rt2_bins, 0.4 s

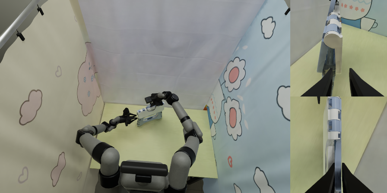R 546 -23 293, -9 46 -89, 89 43 14, 9. L 468 93 219, 37 -90 -24, -90 -41 14, 24. Camera -124 6 1408, 56 2 -83, 7 -100 3

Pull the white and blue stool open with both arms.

0 128 128 128 128 128 128 255 132 119 126 128 128 128 187
